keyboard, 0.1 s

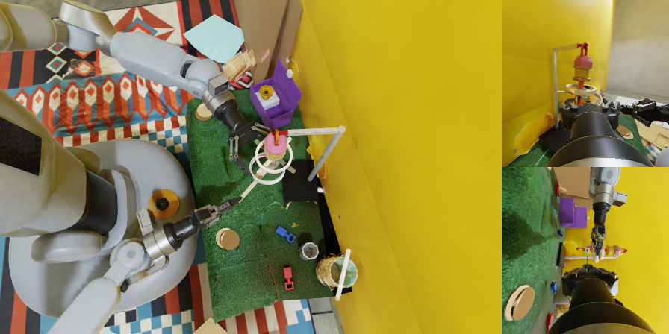R -31 705 172, 87 -2 49, -2 -100 0, 1. L 40 666 246, 56 11 -82, -82 -5 -57, 89. Camera 848, 0 94 35, 100 0 0

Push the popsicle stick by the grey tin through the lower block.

R> x1 L> x11
